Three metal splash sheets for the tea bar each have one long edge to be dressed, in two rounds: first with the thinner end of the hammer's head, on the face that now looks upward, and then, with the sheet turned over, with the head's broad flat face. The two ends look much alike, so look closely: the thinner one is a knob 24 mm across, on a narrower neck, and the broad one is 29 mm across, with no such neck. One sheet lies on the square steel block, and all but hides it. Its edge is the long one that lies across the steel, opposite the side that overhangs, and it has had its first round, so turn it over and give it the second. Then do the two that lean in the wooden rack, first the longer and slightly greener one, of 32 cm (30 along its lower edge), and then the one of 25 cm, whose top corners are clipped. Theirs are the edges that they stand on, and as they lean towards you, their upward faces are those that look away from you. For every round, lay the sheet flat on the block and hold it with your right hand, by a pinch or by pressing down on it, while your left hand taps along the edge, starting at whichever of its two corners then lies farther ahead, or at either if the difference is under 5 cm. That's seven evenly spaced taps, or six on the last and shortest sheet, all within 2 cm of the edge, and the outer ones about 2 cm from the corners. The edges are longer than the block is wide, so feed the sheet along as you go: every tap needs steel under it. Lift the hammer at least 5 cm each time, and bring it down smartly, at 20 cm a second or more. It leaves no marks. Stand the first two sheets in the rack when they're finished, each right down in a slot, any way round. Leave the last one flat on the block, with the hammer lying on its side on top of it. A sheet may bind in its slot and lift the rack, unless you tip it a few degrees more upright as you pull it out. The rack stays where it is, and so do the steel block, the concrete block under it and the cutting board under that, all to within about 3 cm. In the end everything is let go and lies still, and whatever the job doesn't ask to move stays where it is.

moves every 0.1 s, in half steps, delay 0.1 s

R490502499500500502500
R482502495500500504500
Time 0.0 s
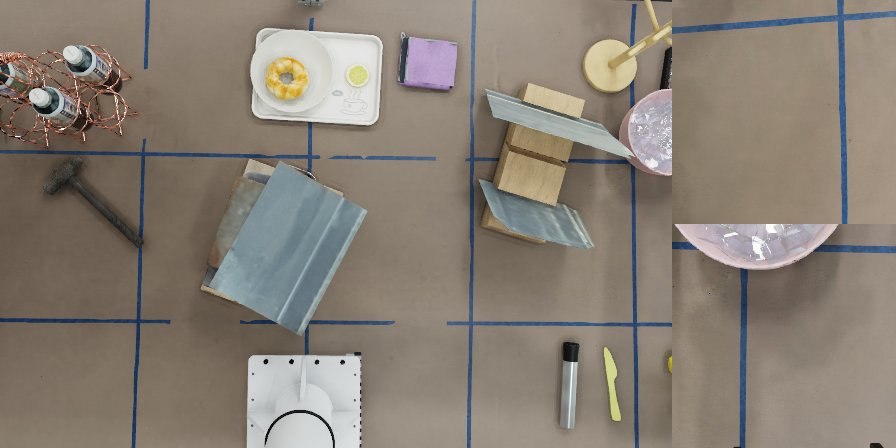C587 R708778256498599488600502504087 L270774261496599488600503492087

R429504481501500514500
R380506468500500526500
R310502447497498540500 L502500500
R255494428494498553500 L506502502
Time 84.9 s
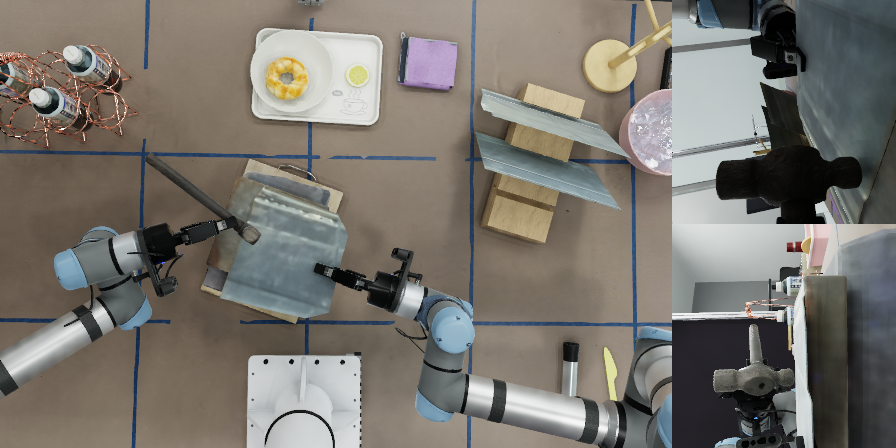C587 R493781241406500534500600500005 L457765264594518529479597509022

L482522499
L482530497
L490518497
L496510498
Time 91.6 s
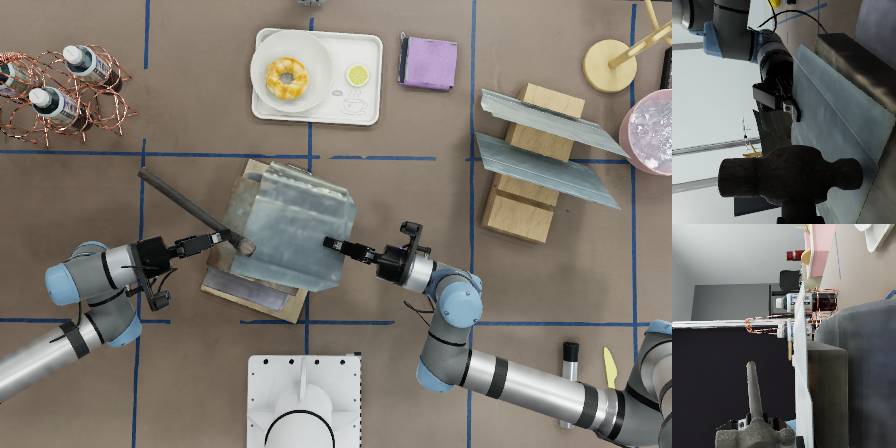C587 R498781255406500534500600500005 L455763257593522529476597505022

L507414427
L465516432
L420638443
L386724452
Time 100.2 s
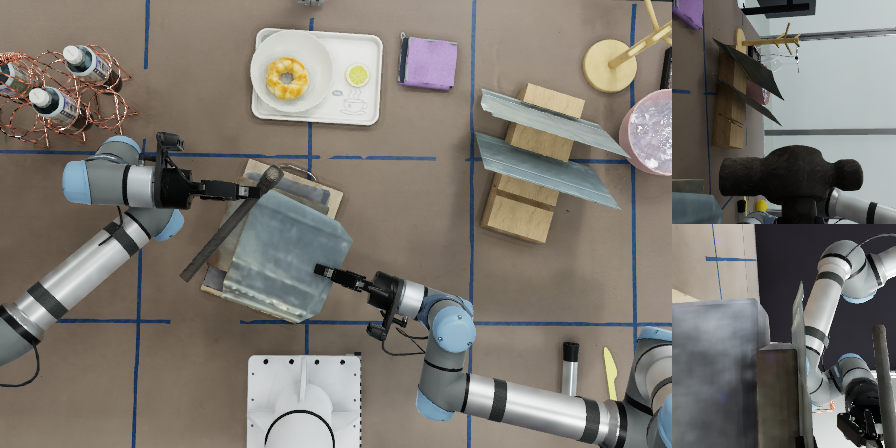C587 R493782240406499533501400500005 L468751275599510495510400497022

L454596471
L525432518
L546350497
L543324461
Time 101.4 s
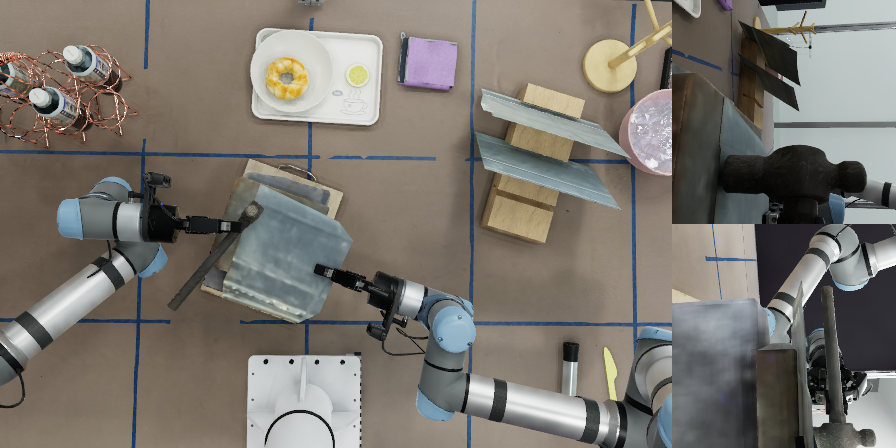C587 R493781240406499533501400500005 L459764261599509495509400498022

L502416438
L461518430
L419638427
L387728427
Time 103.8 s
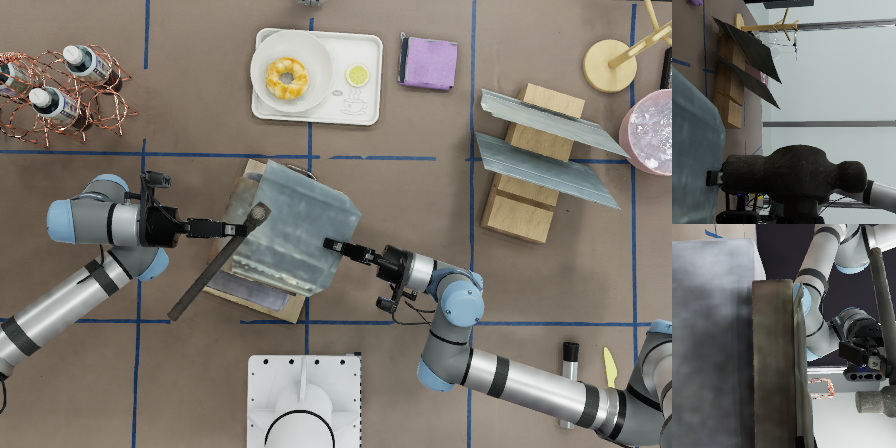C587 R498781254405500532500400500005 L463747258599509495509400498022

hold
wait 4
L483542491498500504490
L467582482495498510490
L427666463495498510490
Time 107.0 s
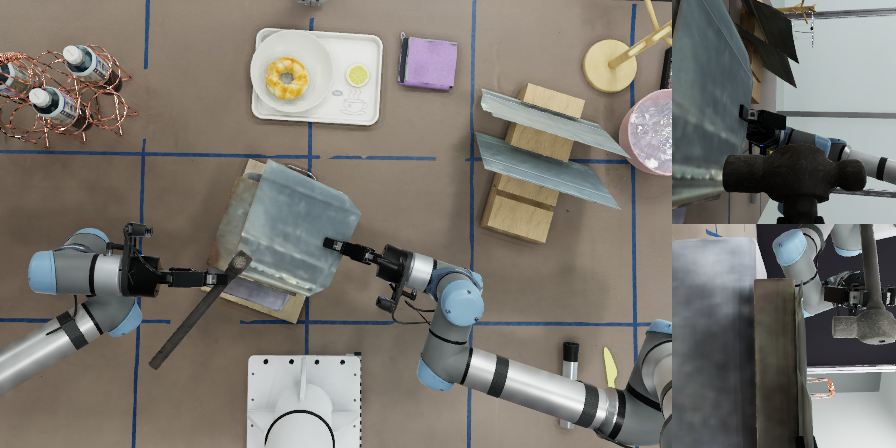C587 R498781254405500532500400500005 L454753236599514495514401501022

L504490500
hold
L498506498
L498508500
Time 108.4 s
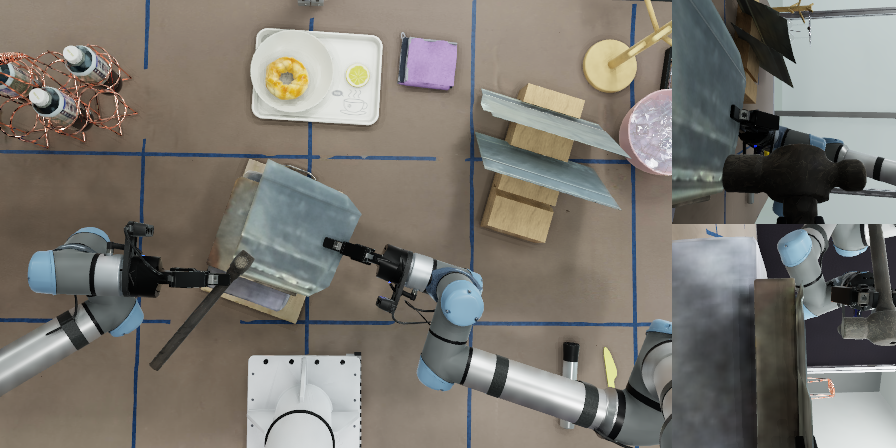C587 R498781254405500532500400500005 L455751236599514495514401501022

R500500498500498500526 L515502513
R500500500500498502526 L525504520500502500490
R510500497500500502512 L542514535500504500490
R520500495 L557524548500508500490
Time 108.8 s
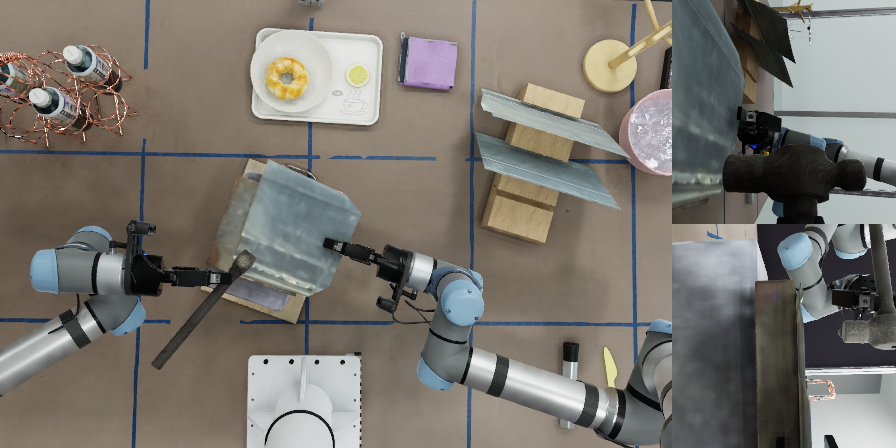C587 R498781254405500531500400500031 L456751237599514494514401501022

R543500487 L572532559506510506490
R561500480 L581538565511512509490
R578498473 L585544570524512522490
R592498468 L589550574536512534490
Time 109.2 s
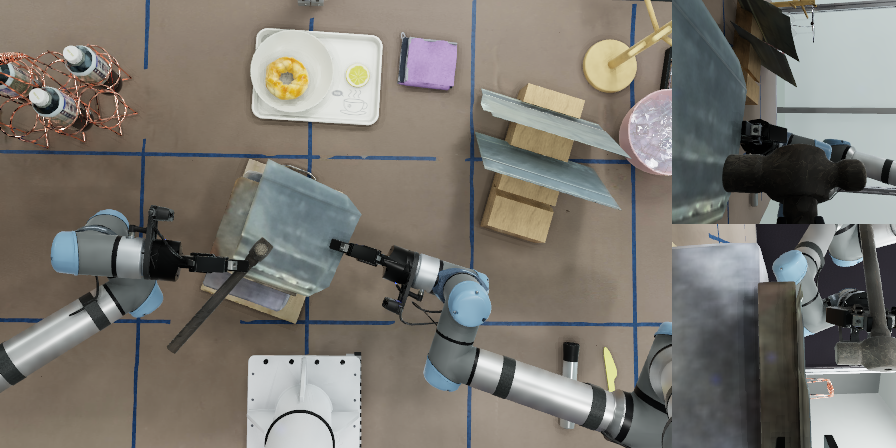C587 R502782253405500531501400500031 L464755243598515491515401499022

R598498463 L589554574551514547490
R602498463 L589558576564514556490
R594498466 L587556574572516561490
R586498468 L585552572577516565490
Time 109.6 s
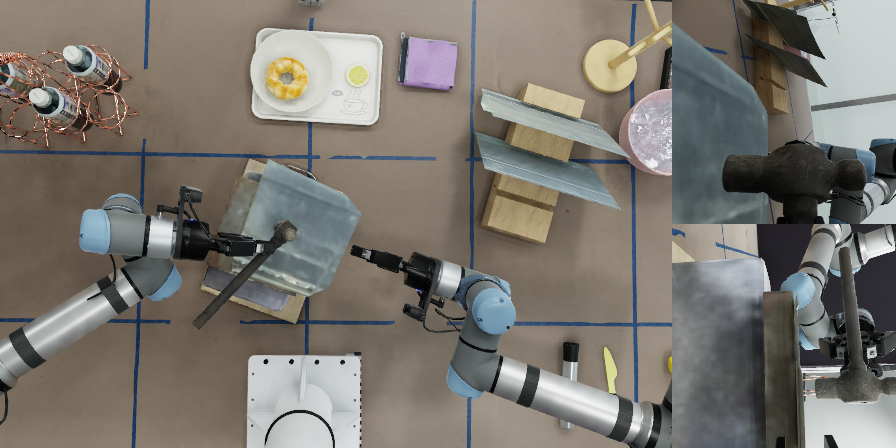C587 R514782249405499531501400500031 L475762251594534491532408479022

R565498476500500500540 L572548563579516567490
R547498481500500500540 L560544556581514569490
R527498486500500500540 L543542537581512569490
R515498491500500500540 L526542524583512569490
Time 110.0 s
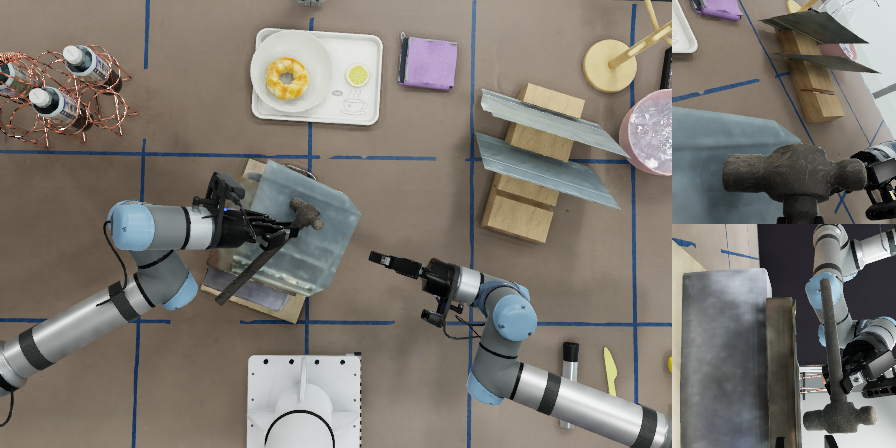C587 R523782246405500531501400500047 L486769261578562504554435447022

R506498494500500500540 L511542515581510567490
R502498496500500500524 L503542508581508565490
R500500496500500500517 L496536504570506557490
R500500498500500500516 L496532502562506550490
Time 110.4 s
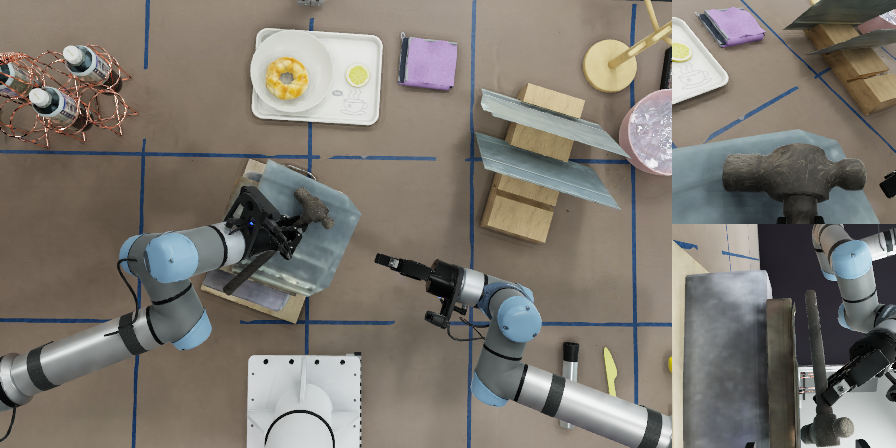C587 R524782246405500531501400500085 L487774263559576525565473429022

L496524500545504537490
L498518500530504526490
L500514500517502515490
L502510500511500507490
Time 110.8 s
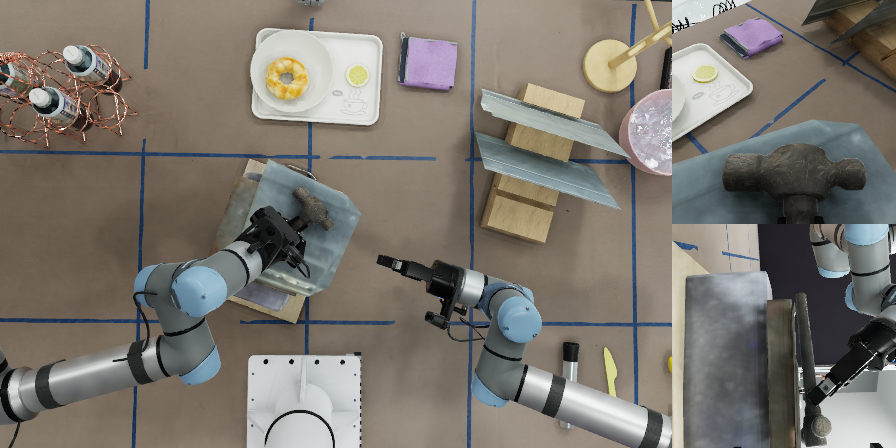C587 R524782245405500531501400500087 L487777263549579538566495425022

L502506500504500504490
L502504500
hold
hold
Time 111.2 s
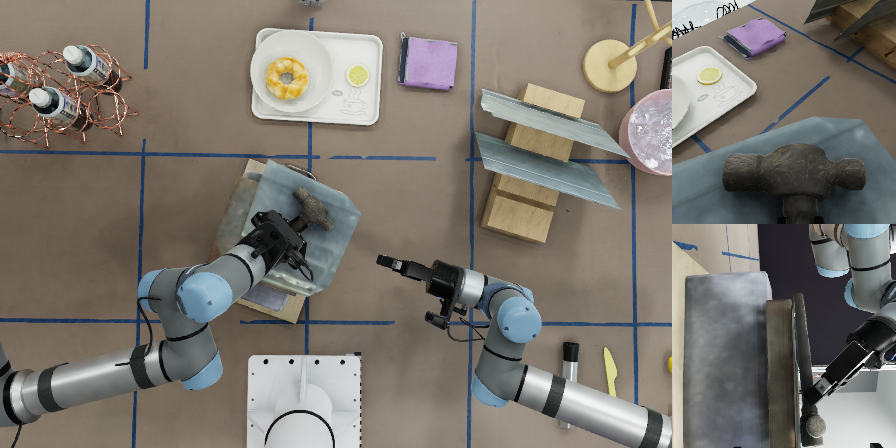C587 R524782245405500531501400500087 L487778263547579540566498425022

hold
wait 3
L500500500500500500517
L500500500500500500517
L500500500500500500517
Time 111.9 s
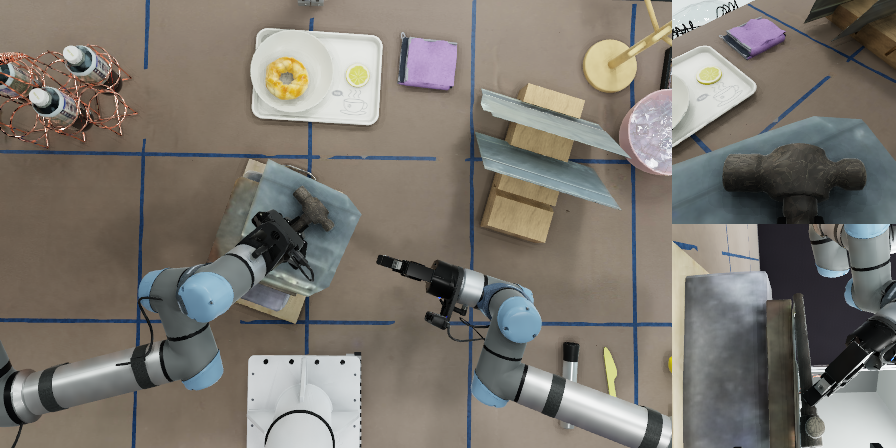C587 R524782245405500531501400500087 L487778263547579540566499425022

L500500500500500500517
L498498498500500500512
L496496496
L485480489
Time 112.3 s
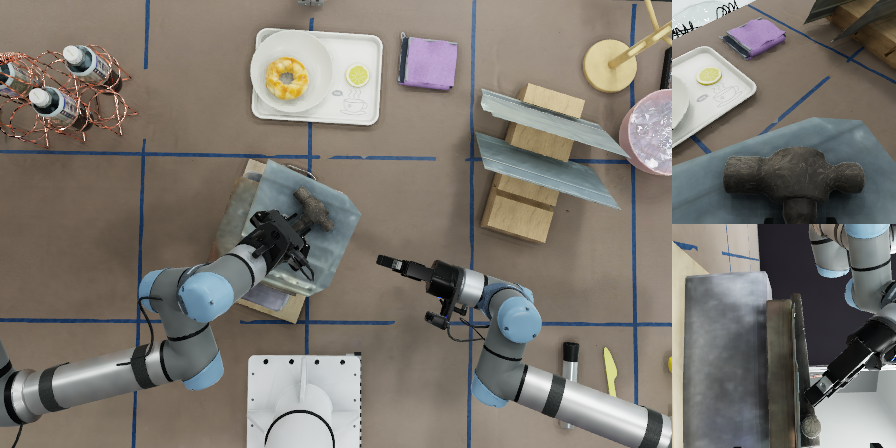C587 R524782245405500531501400500087 L487778263547579540566499425039

L477464480
L462444468
L451428459
L445416454
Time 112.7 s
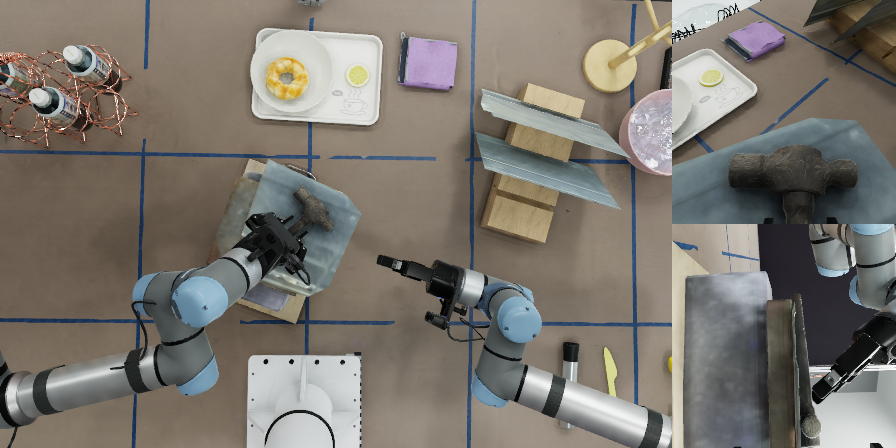C587 R524782245405500531501400500087 L484773260547579540566499425039

L440408450
L443412454500500500540
L447418457500500500540
L460438467500500500540
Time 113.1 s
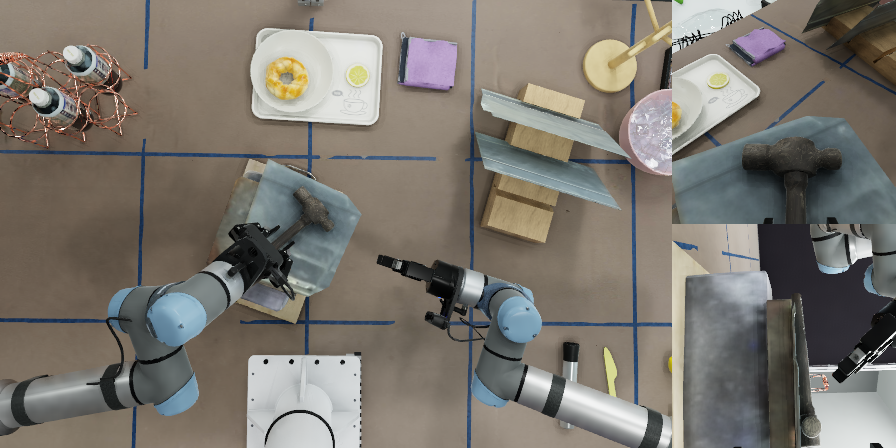C587 R524782245405500531501400500087 L478762255547579540566499425039

L470456476500500500540
L481474485500500500534
L489486491500500500520
L494494494500500500508
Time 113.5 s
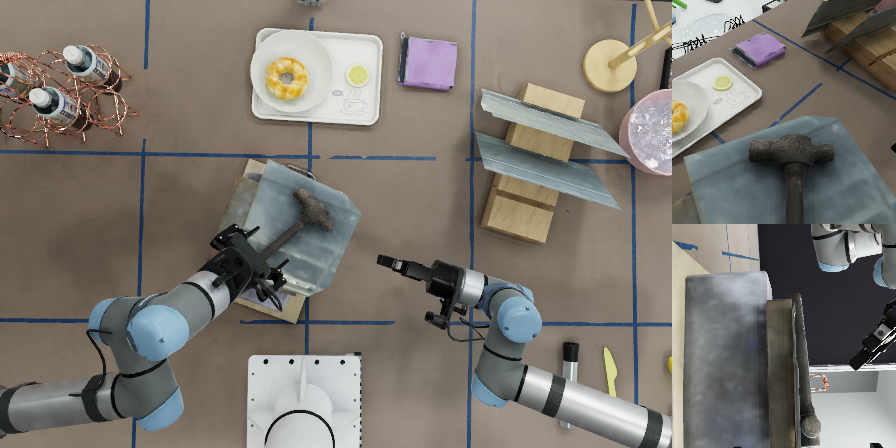C587 R524782245405500531501400500087 L475757252547578540566499425079

L496498496500500500508
L496500498
hold
hold
hold
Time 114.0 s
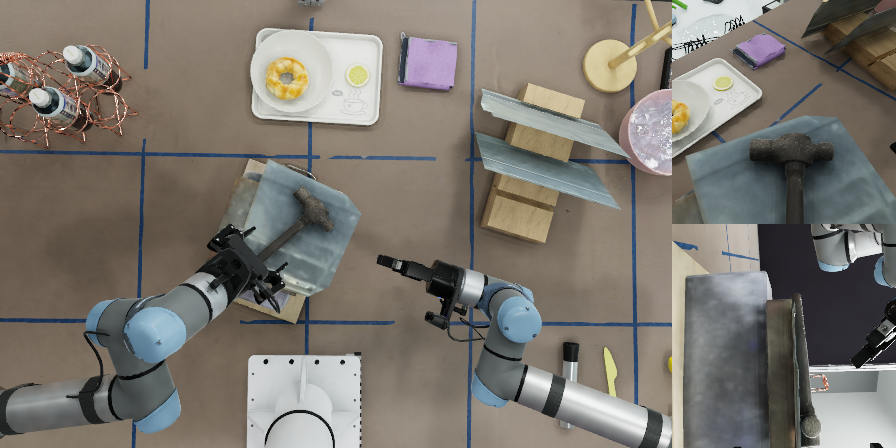C587 R524782245405500531501400500087 L474756252547578540566499425087

hold
hold
hold
hold
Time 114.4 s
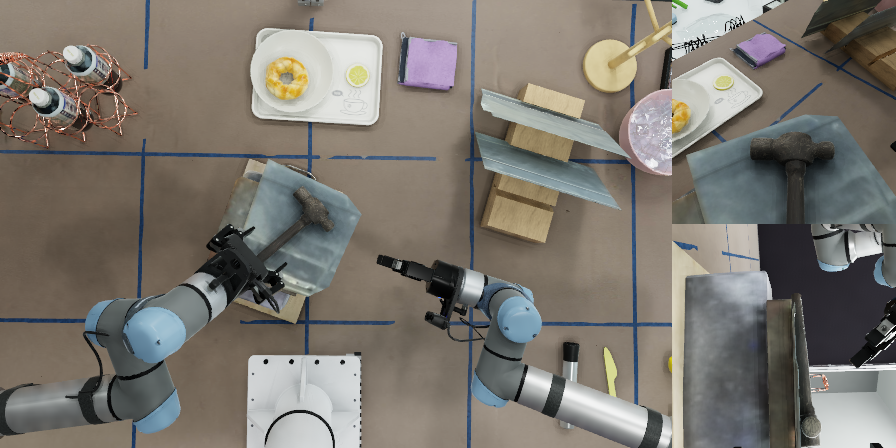C587 R524782245405500531501400500087 L474757252547578540566499425087

hold
hold
hold
hold
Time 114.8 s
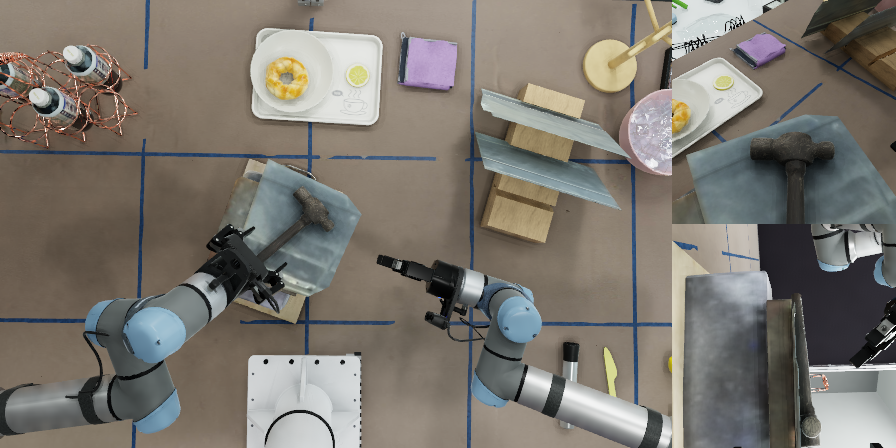C587 R524782245405500531501400500087 L474757252547578540566499425087

hold
hold
hold
hold
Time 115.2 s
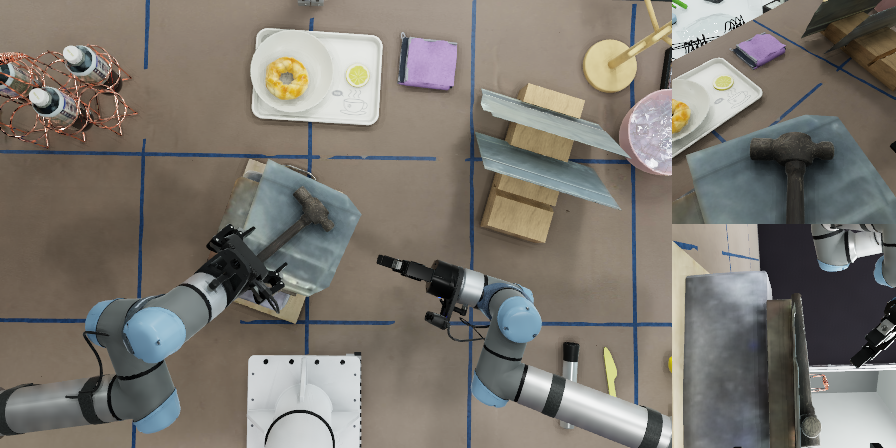C587 R524782245405500531501400500087 L474756252547578540566499425087

done
